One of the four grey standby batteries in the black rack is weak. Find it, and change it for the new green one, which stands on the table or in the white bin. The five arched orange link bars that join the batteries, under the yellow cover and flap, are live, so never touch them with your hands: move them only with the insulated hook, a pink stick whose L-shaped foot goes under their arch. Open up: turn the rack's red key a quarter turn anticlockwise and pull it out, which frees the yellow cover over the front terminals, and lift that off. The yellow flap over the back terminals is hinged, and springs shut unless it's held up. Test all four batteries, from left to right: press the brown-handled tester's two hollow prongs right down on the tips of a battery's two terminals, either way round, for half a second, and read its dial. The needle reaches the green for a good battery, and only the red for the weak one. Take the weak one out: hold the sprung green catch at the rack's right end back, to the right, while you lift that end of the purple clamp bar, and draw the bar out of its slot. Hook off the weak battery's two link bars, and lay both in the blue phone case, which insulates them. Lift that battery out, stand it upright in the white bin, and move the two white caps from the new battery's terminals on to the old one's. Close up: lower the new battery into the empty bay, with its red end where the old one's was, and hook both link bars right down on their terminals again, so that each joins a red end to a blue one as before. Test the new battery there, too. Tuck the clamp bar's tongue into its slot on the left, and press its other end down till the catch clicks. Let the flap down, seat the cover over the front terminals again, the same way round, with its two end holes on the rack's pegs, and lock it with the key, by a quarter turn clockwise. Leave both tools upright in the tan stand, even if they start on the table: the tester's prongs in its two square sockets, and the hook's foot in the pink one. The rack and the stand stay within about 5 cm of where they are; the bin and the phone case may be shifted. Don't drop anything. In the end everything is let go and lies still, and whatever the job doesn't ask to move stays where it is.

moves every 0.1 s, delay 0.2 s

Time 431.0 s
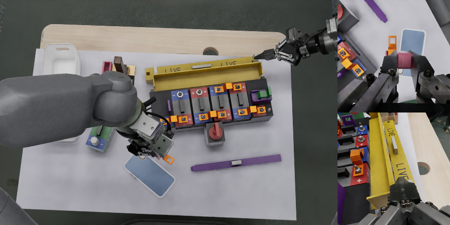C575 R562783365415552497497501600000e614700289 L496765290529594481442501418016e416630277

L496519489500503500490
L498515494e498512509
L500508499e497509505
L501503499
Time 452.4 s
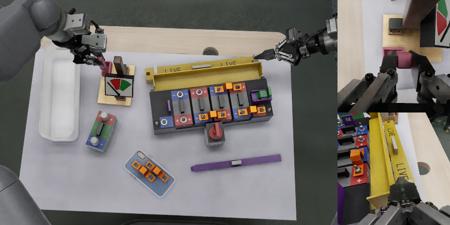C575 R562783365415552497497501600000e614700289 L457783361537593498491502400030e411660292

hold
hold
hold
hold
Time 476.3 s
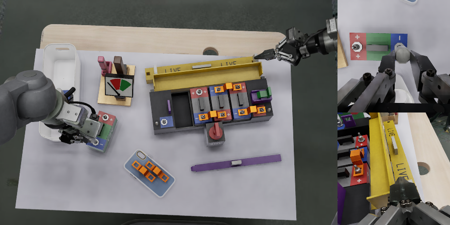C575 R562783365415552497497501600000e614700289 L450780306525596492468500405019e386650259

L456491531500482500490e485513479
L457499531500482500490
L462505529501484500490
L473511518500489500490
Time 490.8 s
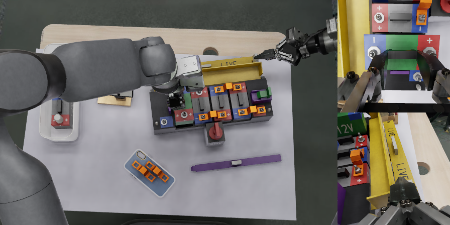C575 R562783365415552497497501600000e614700289 L513776331525597503512500401036e438640295

L499509500
L499510499
L499511499
L500511499
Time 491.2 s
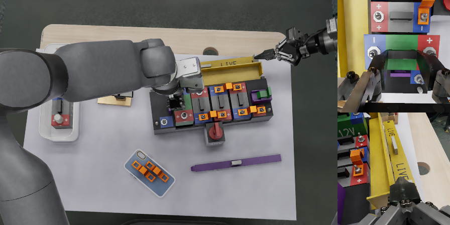C575 R562783365415552497497501600000e614700289 L513779331526597503512500401036e438642297

L500511500
L500511500
L499511500
L499511499
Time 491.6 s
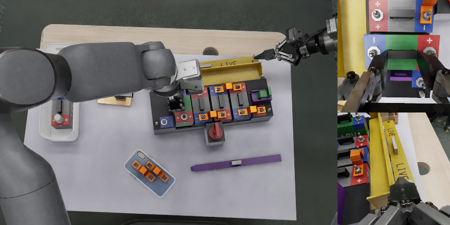C575 R562783365415552497497501600000e614700289 L513783331525597503512500401036e439644298

L500511499
L500511500
L500511500e497511504
L499511500e496511504
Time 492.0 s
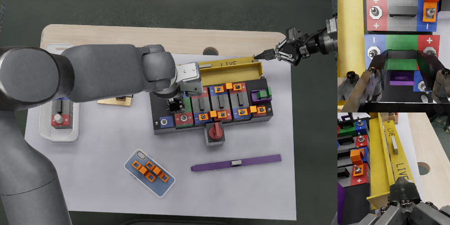C575 R562783365415552497497501600000e614700289 L513787331525597503512500401036e440647300

L500509499
L500506499
L500503499
hold
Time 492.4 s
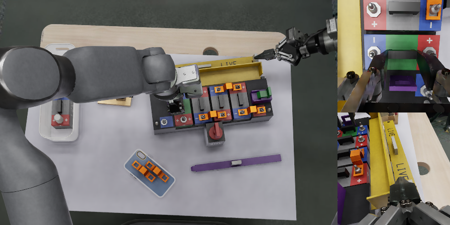C575 R562783365415552497497501600000e614700289 L513790331525597503512500401036e439650301

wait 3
L500501500500500500514
L500501500500500500513
L500501500500500500511
L499501499
hold
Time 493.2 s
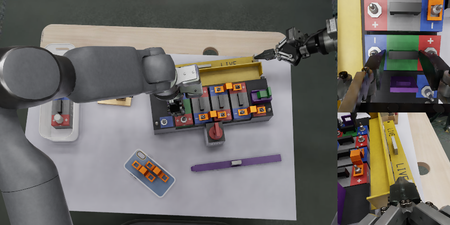C575 R562783365415552497497501600000e614700289 L513790331525597504512501401047e439650301

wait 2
L500495499
L500489499
L497480501
L495474502
L485474509501502499500
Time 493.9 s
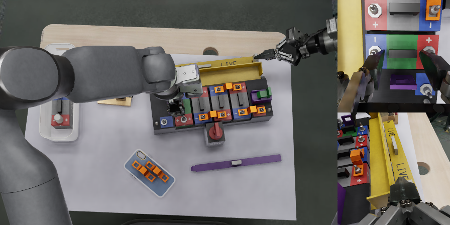C575 R562783365415552497497501600000e614700289 L513788331525597503512500401047e438649300

L476477514500503499500
L461475522500503499500
L455471529501504499500
L450467533501504499500
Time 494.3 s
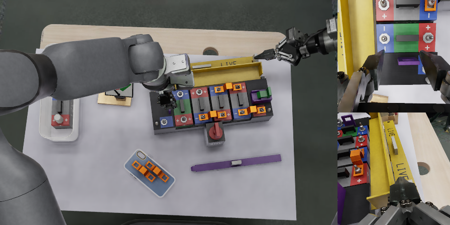C575 R562783365415552497497501600000e614700289 L506778334527596502508500400047e433643295

L450467532501504499500
L449467533501504499500
L450469532501504499500e475500487
L454480531501503499494e478507493
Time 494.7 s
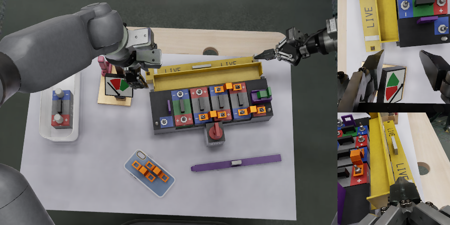C575 R562783365415552497497501600000e614700289 L486766344529596500500500400047e423638288

L460490527501503498494
L465508522500503499493
L465521520500502499500
L471527516
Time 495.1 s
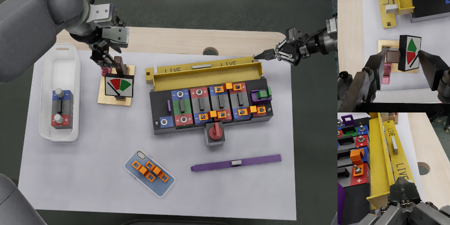C575 R562783365415552497497501600000e614700289 L467760356531595499493501400041e416641286

L475526513499501500500
L484518508
L489511506
L495504503
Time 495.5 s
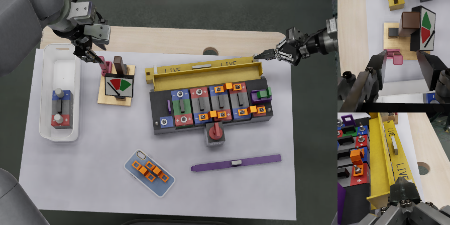C575 R562783365415552497497501600000e614700289 L458769360532595498491501400040e414648289

L498501501
hold
hold
hold
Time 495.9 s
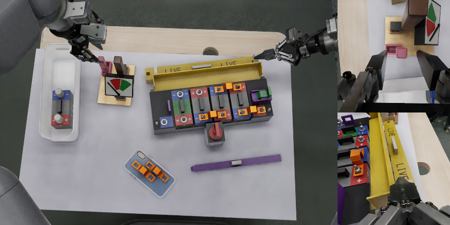C575 R562783365415552497497501600000e614700289 L456771361531595498491501400040e415650290

L501507499
L501514500500501501500
L500526500
L500533500
L499528499
L499519499
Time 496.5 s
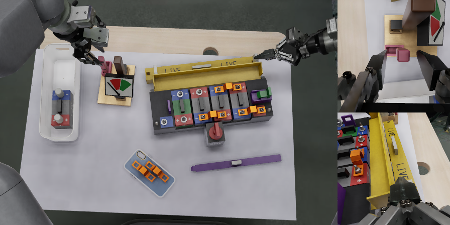C575 R562783365415552497497501600000e614700289 L457778361531595497490501401040e416653292

L499508501500500500461
L500503501500500500461
L500500501500500501471
L500500500500500500485
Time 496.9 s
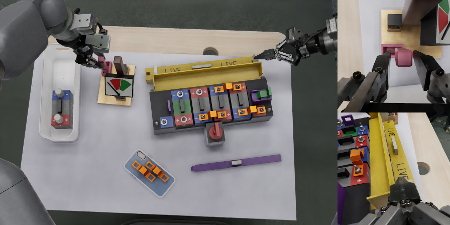C575 R562783365415552497497501600000e614700289 L456784361531595497490500401023e416657294

L500500500500500500485
L500500500500499500485
hold
hold
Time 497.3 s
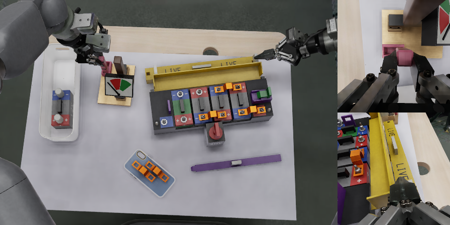C575 R562783365415552497497501600000e614700289 L456784361530595497490500401016e417657294

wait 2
L500494500
L500489500
L500482500
L500478501
